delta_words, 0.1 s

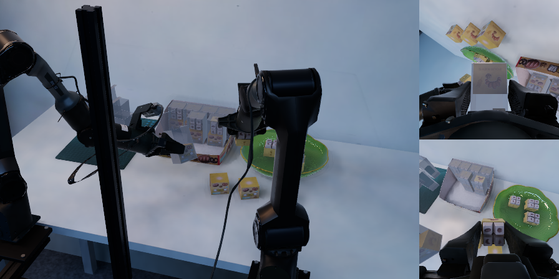R 87 653 1116, -6 77 63, 100 2 7, 42. L -88 671 1061, 84 44 30, -51 48 71, 47. Camera 803, 0 52 86, 100 0 0

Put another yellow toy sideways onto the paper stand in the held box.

R left 33 up 25 near 20 tipaway 10 ccw 6 tipleft 2 close 10 L right 0 tipaway 0 close 10
